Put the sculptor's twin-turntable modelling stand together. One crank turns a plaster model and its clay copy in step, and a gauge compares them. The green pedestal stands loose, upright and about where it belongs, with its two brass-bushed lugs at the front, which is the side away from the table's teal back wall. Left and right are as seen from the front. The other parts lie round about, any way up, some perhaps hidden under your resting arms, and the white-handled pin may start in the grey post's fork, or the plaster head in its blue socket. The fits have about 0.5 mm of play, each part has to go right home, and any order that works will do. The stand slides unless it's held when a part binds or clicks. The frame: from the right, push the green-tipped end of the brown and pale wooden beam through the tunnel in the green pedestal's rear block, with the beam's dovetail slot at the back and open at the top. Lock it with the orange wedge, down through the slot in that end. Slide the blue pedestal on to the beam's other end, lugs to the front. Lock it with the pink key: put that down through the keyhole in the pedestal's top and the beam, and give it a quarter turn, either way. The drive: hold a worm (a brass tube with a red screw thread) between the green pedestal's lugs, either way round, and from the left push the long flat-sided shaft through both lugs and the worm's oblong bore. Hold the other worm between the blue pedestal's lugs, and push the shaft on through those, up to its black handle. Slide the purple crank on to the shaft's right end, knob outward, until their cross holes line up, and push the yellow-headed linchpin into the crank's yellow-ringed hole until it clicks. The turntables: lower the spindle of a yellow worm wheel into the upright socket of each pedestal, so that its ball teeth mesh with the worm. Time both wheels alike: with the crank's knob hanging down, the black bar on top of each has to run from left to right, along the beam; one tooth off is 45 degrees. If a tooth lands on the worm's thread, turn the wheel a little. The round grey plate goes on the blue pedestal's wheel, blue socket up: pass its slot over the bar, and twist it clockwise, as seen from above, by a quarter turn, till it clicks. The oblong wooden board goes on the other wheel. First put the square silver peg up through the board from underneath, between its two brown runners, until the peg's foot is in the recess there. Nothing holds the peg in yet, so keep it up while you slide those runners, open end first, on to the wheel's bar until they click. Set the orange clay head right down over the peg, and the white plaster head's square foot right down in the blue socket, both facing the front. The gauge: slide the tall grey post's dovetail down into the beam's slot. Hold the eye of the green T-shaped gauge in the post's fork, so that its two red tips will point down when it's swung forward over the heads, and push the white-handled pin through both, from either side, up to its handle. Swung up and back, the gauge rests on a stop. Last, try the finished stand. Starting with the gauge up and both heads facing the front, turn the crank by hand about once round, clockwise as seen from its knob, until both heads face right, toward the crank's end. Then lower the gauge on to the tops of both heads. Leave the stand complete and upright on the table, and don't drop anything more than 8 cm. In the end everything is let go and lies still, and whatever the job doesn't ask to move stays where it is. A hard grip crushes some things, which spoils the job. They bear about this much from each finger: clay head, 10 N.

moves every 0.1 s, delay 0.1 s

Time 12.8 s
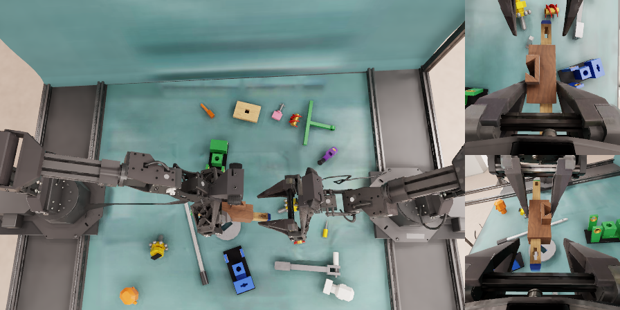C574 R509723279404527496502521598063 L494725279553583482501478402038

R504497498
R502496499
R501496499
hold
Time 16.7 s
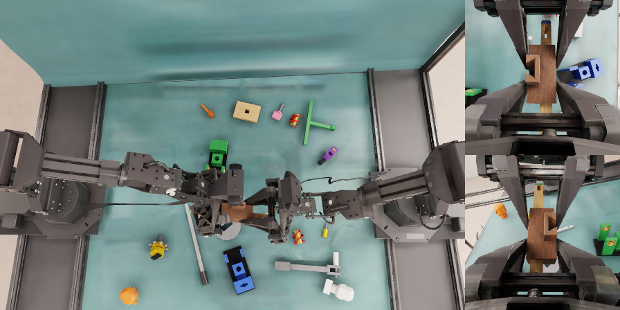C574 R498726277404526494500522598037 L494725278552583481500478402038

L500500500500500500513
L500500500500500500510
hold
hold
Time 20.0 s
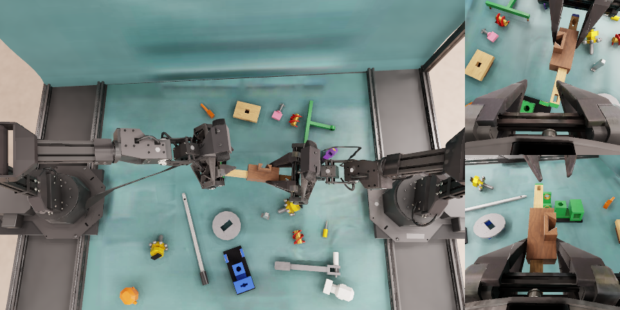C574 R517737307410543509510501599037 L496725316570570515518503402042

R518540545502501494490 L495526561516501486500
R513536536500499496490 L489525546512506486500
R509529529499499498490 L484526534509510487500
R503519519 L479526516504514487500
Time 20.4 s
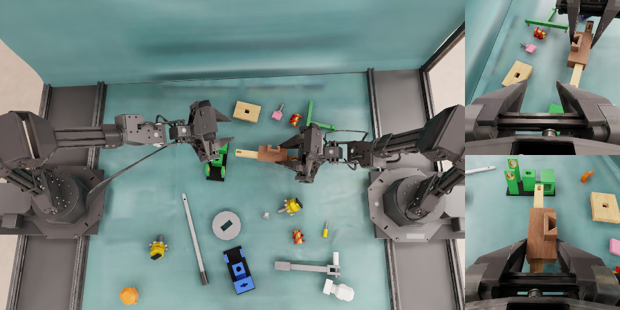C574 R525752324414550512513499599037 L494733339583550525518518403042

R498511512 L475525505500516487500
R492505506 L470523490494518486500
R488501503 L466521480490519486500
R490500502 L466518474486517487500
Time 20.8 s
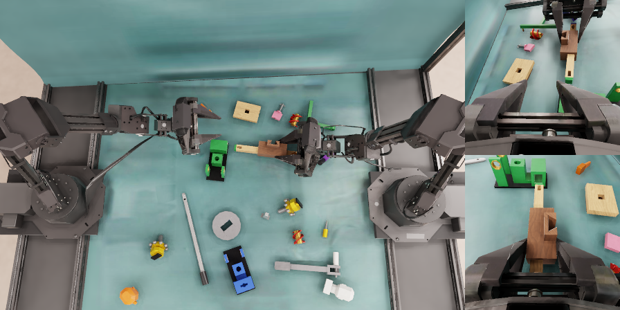C574 R524754327414550511512499599037 L485739339593537508504514401042

R494500499 L467517472485516489500
R497500499 L478521480489510493500
R498500499 L488526488494505497500
R498500499 L495520493497502500500
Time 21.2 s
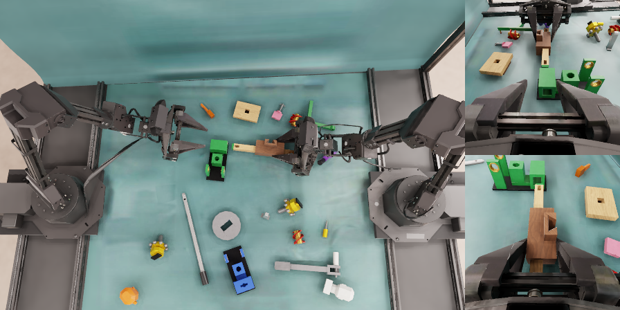C574 R523754327414550511512499599037 L476744333596525490490500401042

R498500499 L498512495
L499506496
L499505497
L499505497
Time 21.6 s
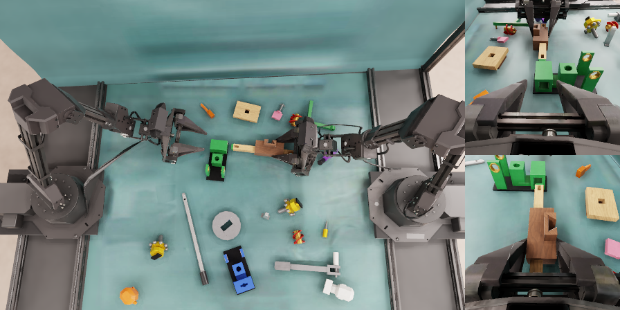C574 R522754327414550511512499599037 L475747332596525489488499401042

L499504497
L499503497
L499503498
L499501499
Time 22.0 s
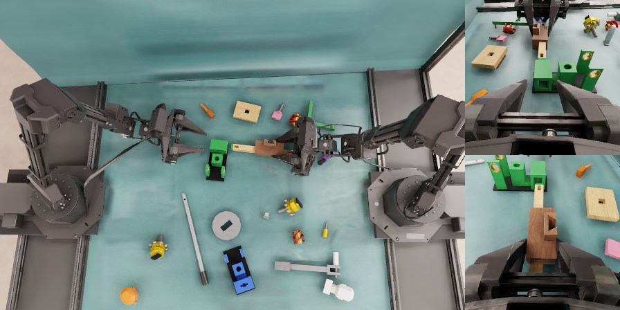C574 R522754327414550511512499599037 L475748332596525488488499401042

L500500499
hold
R497499499499500500490 L506504499
R494498499 L512507498
R494498498499499500490 L514507498
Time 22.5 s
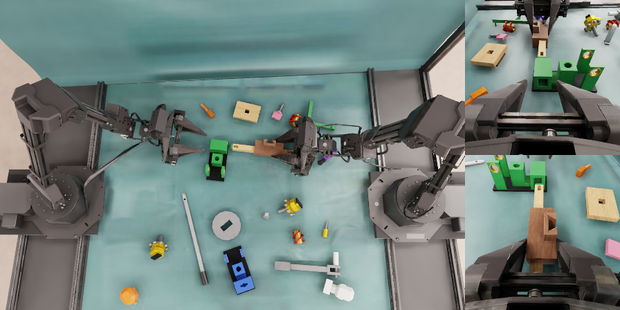C574 R521754327414550511512499599037 L476750331596525489489497401042

R496498499 L514505499
R498498500 L512504500
L511504501
L511503501
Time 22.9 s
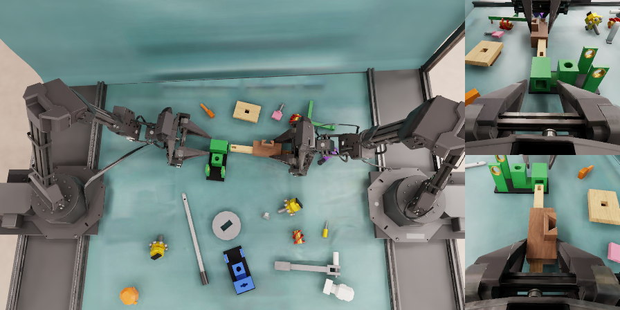C574 R520754327414550510511500599037 L479752331596525488489497401042

L508502501
L506500501
L504499501
L504498501
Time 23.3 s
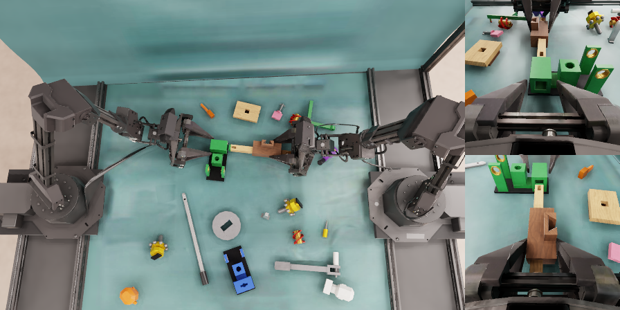C574 R520754327414550510511500599037 L480753331596525488489497401042

L503498500
L502499501
hold
hold
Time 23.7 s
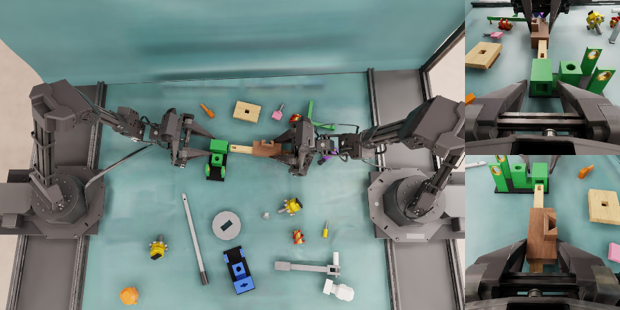C574 R520754327414550510511500599037 L481753331596525488488498401042

L500499500500500500467
L500500499500500500467
L500500500500500500480
L500499500500500500480
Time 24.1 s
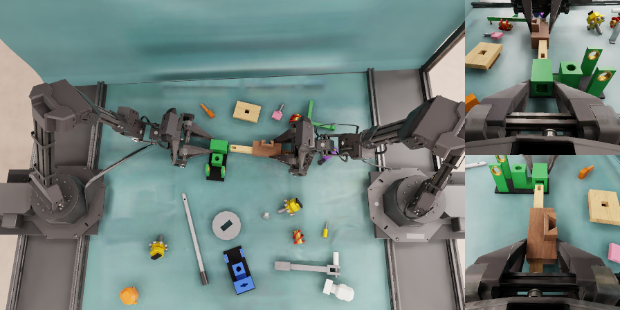C574 R520754327414550510511500599037 L481753331596525488488498401030

L500500500500500500480
L499503500500500501490
L498506499500500503490
L498506500
L498505500
L498505500
L498506500
L498505500
L498505499
L498505500
L498506500
L498506500
L498505499
L498505499
L498506500
L498506499
L498505499
L498506499
R498501500 L498506499
R497500501 L498506499
R497501501 L498506499
R497502500 L498506499
R495502500 L498505500
R493502500 L498506499
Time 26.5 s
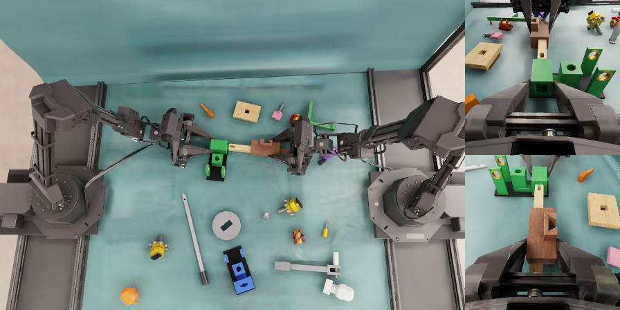C574 R519753327414550510511499599037 L481753331596525488488498401030

R493502501 L498506499
R494501500 L498506500
R494500500 L498506499
R494500500 L498506499
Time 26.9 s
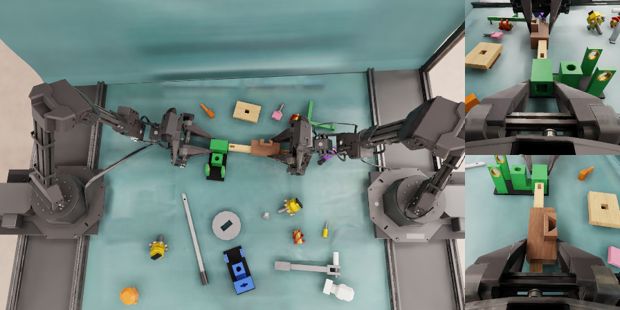C574 R519754327414551510511499599037 L481753331596525488488498401030

R494500500 L498506499
R494500500 L498506499
R494500500 L498506498
R494500500 L498506498
R494500500 L499506499
R494500500 L499506498
R494500500 L498506498
R494500500 L498506498
R494500500 L499506498
R497500500 L499506499
R500500500 L498506498
R503500499 L498506498
R503500499500500499490 L498506498
R504500499499499497490 L499506499
R504501499 L499506499
R503501501 L498506498
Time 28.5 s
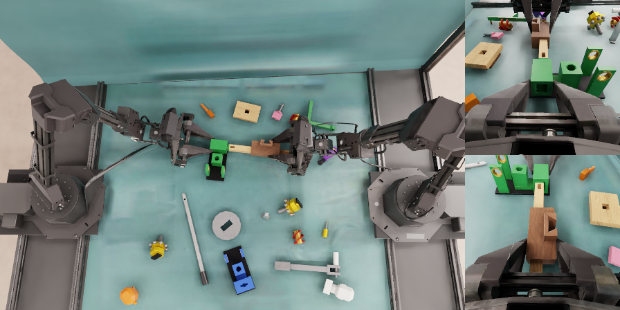C574 R519754327415552509510500600037 L481753331596525488488498401030

R502501502 L498506498
R502501502 L498506498
R502500502 L498506498
R502501502 L498506498
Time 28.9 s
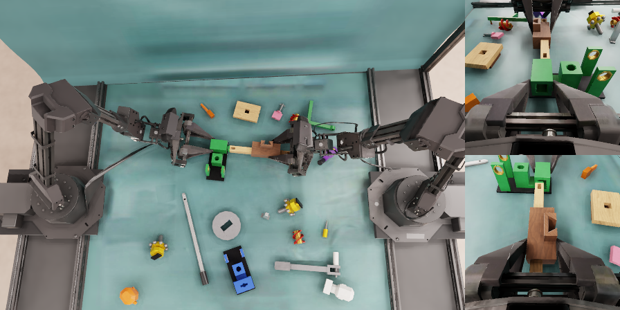C574 R520754326415553508509500600037 L481753331596525488488498401030

L498506498
L498506498
L498506498
L498506498
L498506498
L498506498
L498506498
R500501500 L498506498
R500501500500501500490 L498506498
L498506498
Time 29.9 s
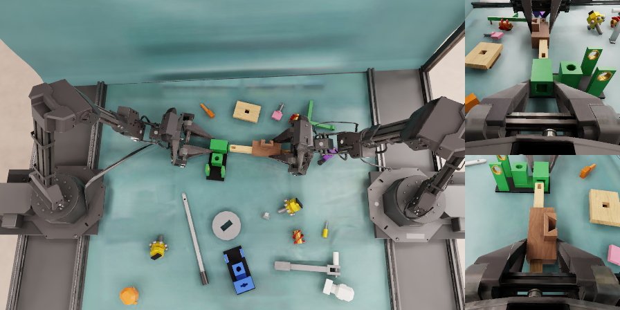C574 R520754327415553509510500599037 L481753331596525488488498401030

L498506498
L498506498
L498506498
L498506498
L498506498
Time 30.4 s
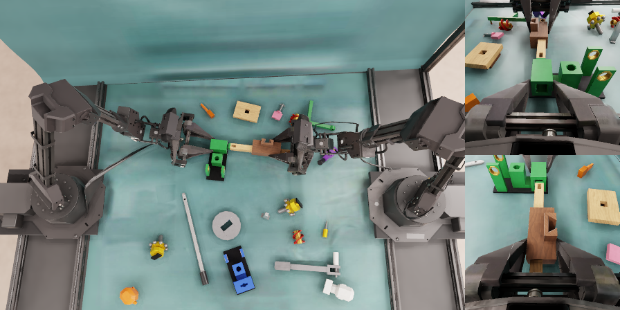C574 R520754327416553510511500599037 L481753331596525488488498401030

L498506498
L498506498
L498506498
L498506498
L498506498
L498506498
L498506498
R498501500 L498506498
R497500499500499501490 L498506498
R496500499 L498506498
R495499500 L498506498
R493498501 L498506498
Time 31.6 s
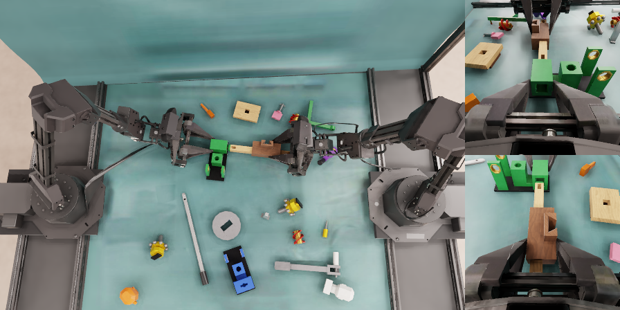C574 R520755326416553509511501599037 L481753331596525488488498401030

R490497503 L498506498
R491497503 L498506498
R494498503 L498506498
R494497503 L498506498
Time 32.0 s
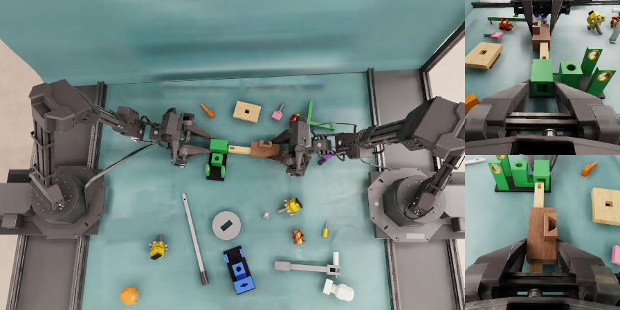C574 R519755326416553508510501599037 L481753331596525488488498401030

R493496503 L498506498
R494496503 L498506498
R494496503 L498506498
R493495503 L498506498
R494496502 L498506498
R494496503 L498506498
R494495503 L498506498
R494495503 L498506498
R494495503 L498506498
R494495503 L498506498
R497497502 L498506498
R499498501501500501490 L498506498
R501499500 L498506498
R503497501500500500490 L498506498
R505496502 L498506498
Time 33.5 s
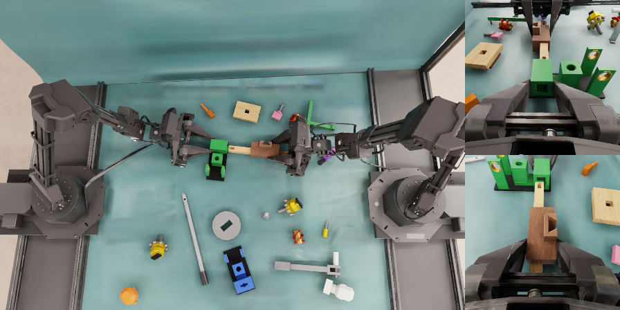C574 R519756326416554508510500600037 L481753331596525488488498401030

R505496502 L498506498
R504495503 L498506498
R503496503 L498506498
R503497503 L498506498
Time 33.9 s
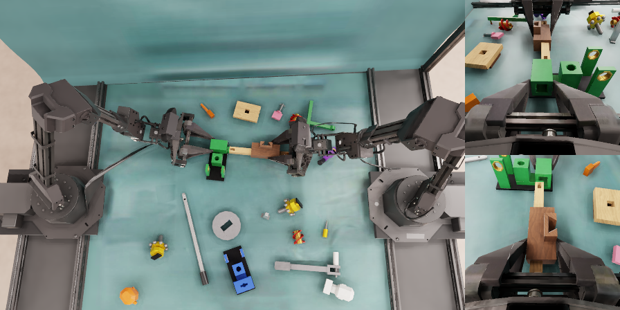C574 R519755326416554507509500600037 L481753331596525488488498401030

R503496503 L498506498
R503496503 L498506498
R502497502 L498506498
L498506498
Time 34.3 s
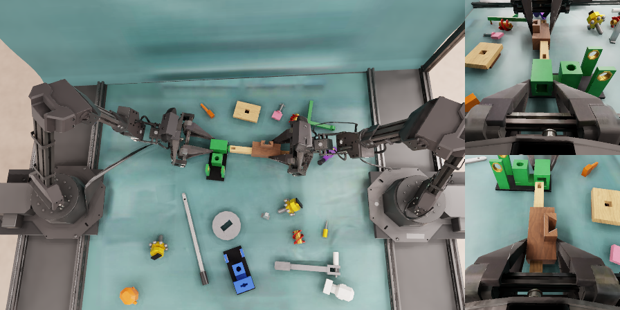C574 R520755327416554508509500600037 L481753331596525488488498401030

L498506498
L498506498
L498506498
L498506498
L498506498
R500500501 L498506498
R499500501 L498506498
L498506498
L498506498
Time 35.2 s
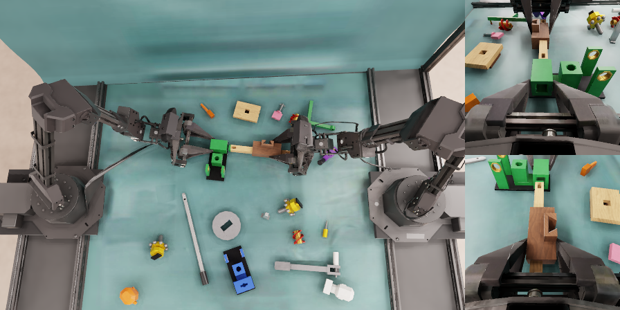C574 R520754327416554508510500600037 L481753331596525488488498401030

L498506498
L498506498
L498506498
L498506498
L498506498
L498506498
L498506498
L498506498
L498506498
L498506498
L498506498
R499500500 L498506498
R497501501 L498506498
R496501501 L498506498
R497502500 L498506498
R496502499 L498506498
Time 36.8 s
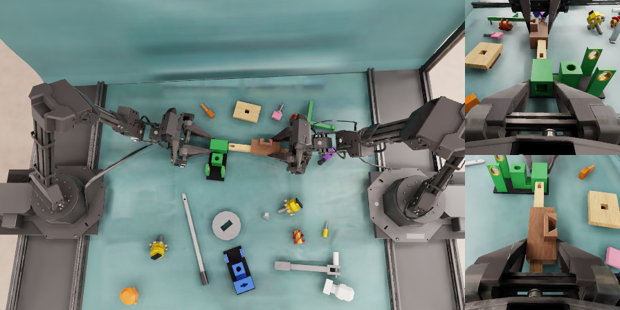C574 R519754328416553509510499600037 L481753331596525488488499401030

R493502499 L498506498
R494502498 L498506498
R496501499 L498506498
R497501499 L498506498
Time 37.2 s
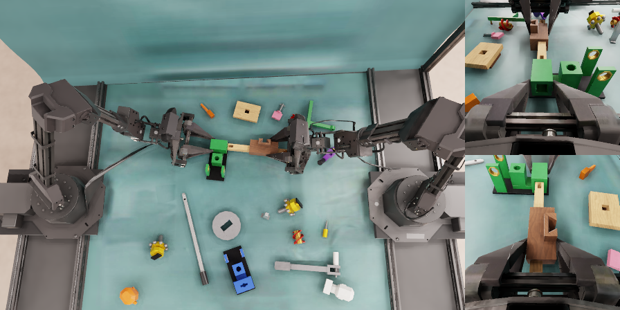C574 R518754328416554509510499600037 L481753331596525488488499401030

R497501499 L498506498
R498501499 L498506498
R498501499 L498506498
L498506498
L498506498
L498506498
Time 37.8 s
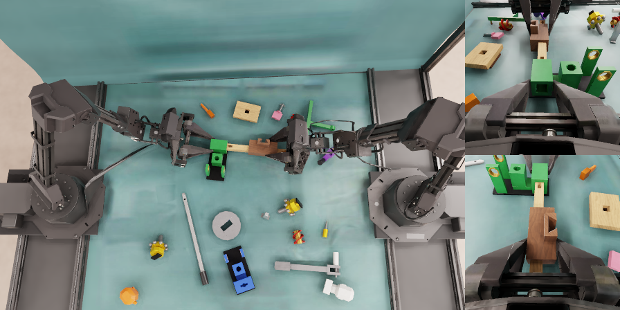C574 R518754328416554508510500600037 L481753331596525488488499401030

L498506498
L498506498
L498506498
L498506498
L498506498
L498506498
L498506498
R493500500 L498506498
R486500501 L498506498
R482500501 L498506498
R481500502 L498506498
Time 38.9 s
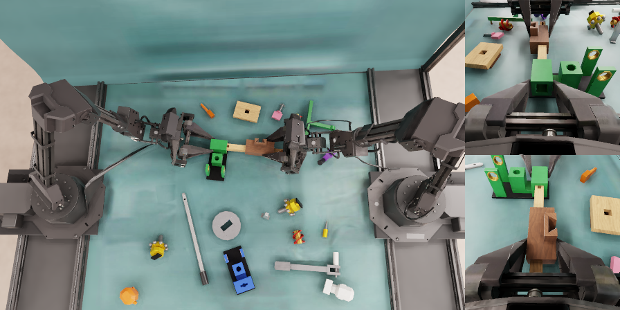C574 R515754328416553508510500599037 L481753331596525488488499401030

R481501502 L498506498
R481501501 L498506498
R487501500 L498506498
R490500501 L498506498
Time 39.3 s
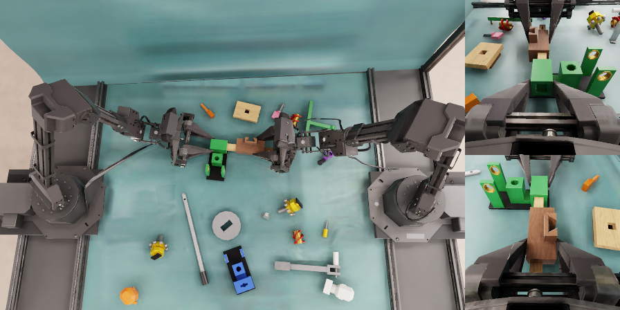C574 R508754329416553508510500599037 L481753331596525488488499401030

R490500501 L498506498
R490501500 L498506498
R491500500 L498506498
R492500499 L498506498
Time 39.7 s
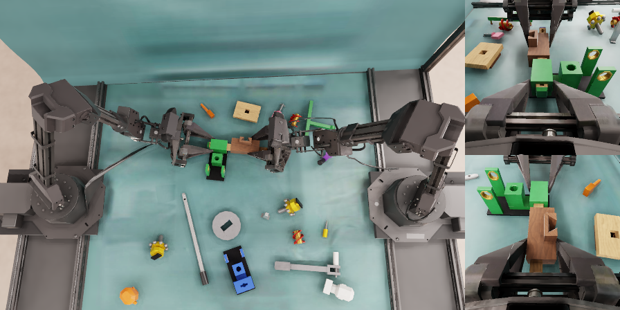C574 R504754329416553508510500599037 L481753331596525488488499401030

R492499499500500500490 L498506498
R492499499 L498506498
R492498498501499501490 L498506498
R494498498 L498506498
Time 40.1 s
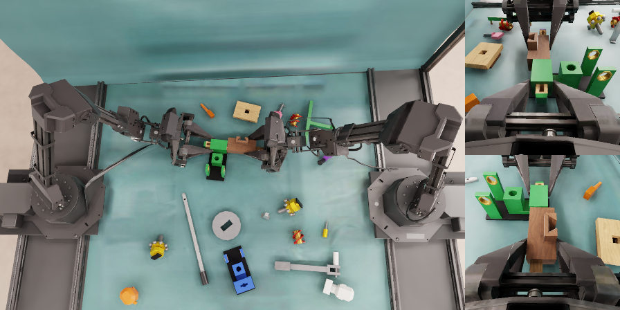C574 R502754329416553509511501599037 L481753331596525488488499401030

R496499498 L498506498
R496498498 L498506498
R496498498 L498506498
R496498498 L498506498
R496498498 L498506498
R496498498 L498506498
R496498498 L498506498
R496498498 L498506498
R496498498 L498506498
R496498498 L498506498
R496498498 L498506498
R496498498 L498506498
R498499499500500500490 L499503499500500501490
R500500500 L500500500500500500490
R500500500500500500518
R500500500500500500518
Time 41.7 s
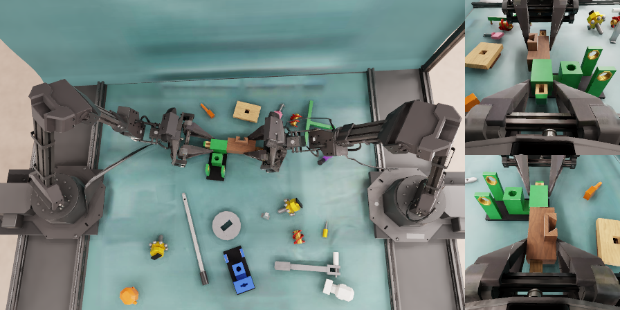C574 R502754329416553509511501599039 L481753331596525488488499401030

R500500500500500500514
hold
hold
hold
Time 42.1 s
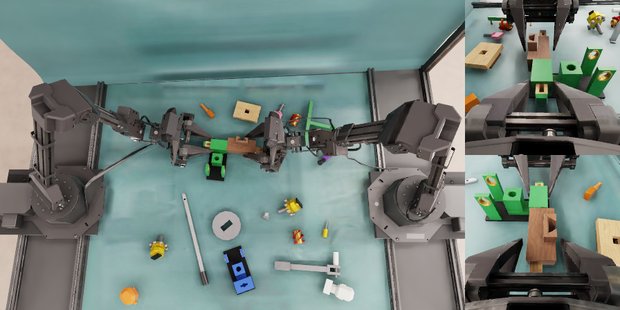C574 R502754329416553509511501599054 L481753331596525488488499401030

hold
L500500500500500500514
L500500500500500500511
L500500500500500500508
hold
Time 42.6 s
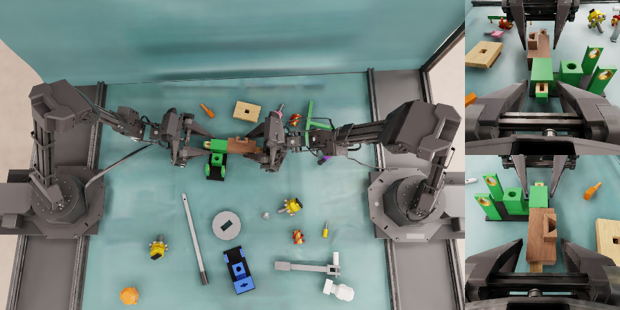C574 R502754329416553509511501599054 L481753331596526489488499401040

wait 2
R505495499
R509489499
R513483498 L495496500
R515479499 L490492501
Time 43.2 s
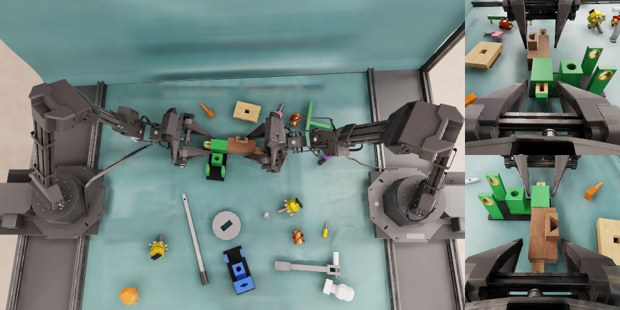C574 R503753328416553508510501599054 L481753331596526488488499401040

R513486501 L490493502
R514486502 L487491504
R516485501 L484488504
R512487501 L485489503
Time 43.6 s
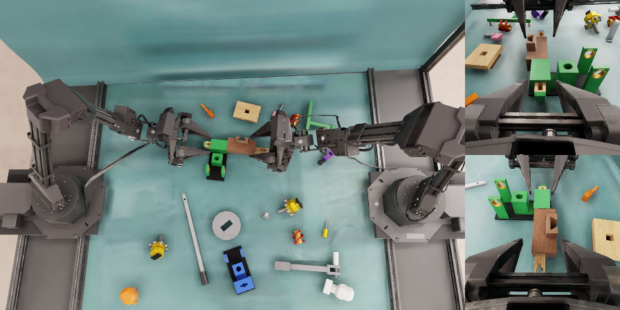C574 R506748328416553508510501600054 L479751331596526487487500401040

R508493501 L487491503
R505498501 L489493502
R504498501 L489493502
R504498501 L490494503
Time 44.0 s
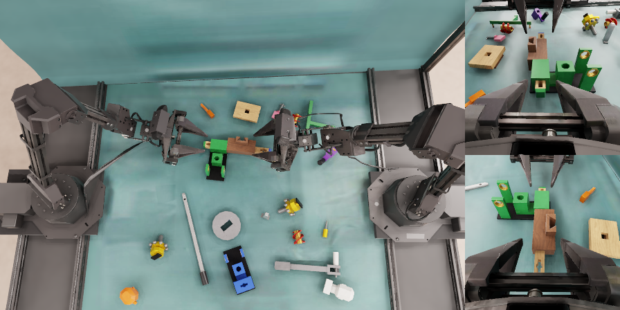C574 R508746328416553508510501600054 L476748331596526487487500401040

R504498501 L492496503
R503498502 L494498502
R502499502 L495498501
L496498501
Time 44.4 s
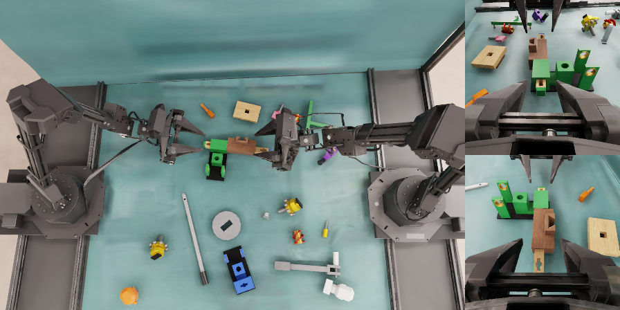C574 R509745328416553508510501599054 L474747331596526487487500401040

L496498502
L496499502
L497499502
hold
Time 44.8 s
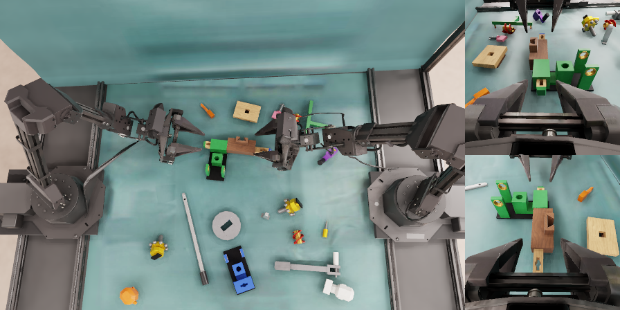C574 R509745328416553509510501599054 L474747332596526488488499401040

hold
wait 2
L503496500505499504500
L506492500510499508500
L509485501518498513500
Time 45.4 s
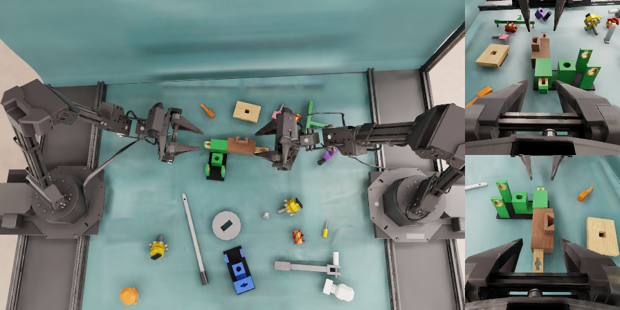C574 R509745328416553508510501599054 L473746333595529490489502401040

L511481502522497516500
L512485515526494518500
L514490530528492519500
L515493543528491521500
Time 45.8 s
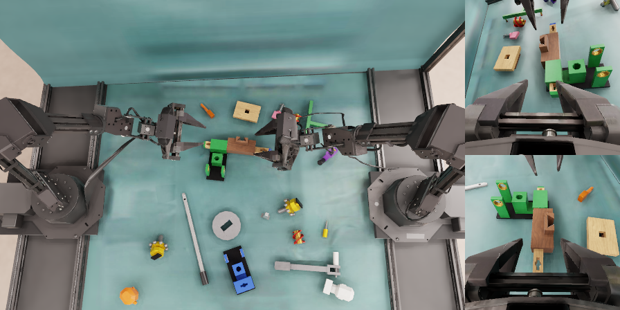C574 R509745328416553508510501599054 L476742336588548506491527404040

L515493547527491522500
L513494545525492524500
L512494541522493525500
L509497533517495528500
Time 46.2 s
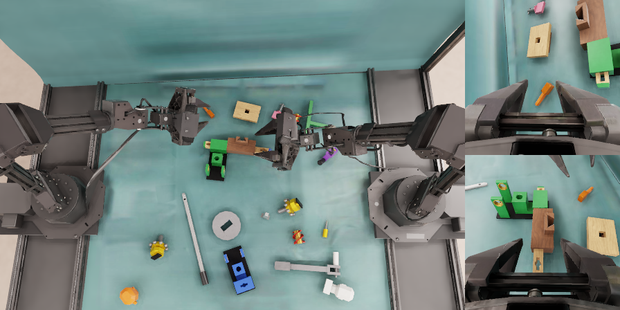C574 R509745328416553508510501599054 L479741352570564532488555417040

L507501527513496530500
L505501515507498530500
L504499507504500530500
L503499496499503531500
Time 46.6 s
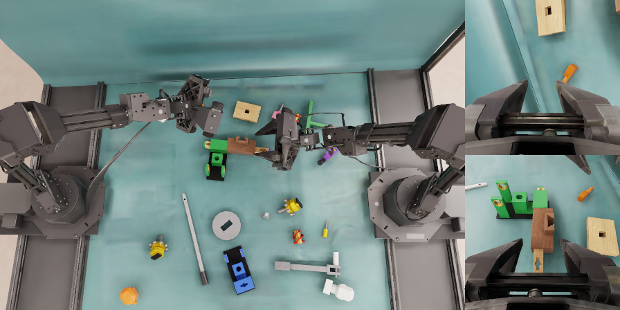C574 R509745328416553508510501599054 L478741361541579546468560426040

L503499489496505532500
L504502482491508532500
L505504478488511532500
L508516485486511528500
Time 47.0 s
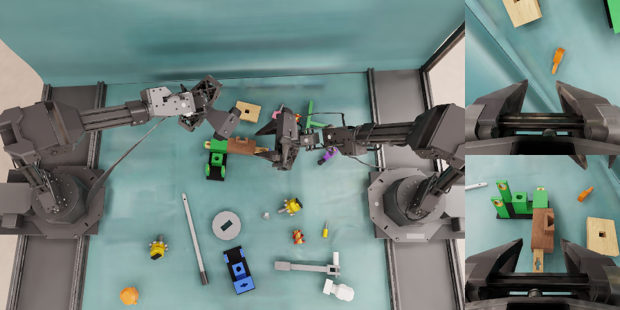C574 R509745328416553508510501599054 L477742358510591539442537427040

L510525493485511524500
L510528499487509517500
L509524503490506512500
L506513504495503506500
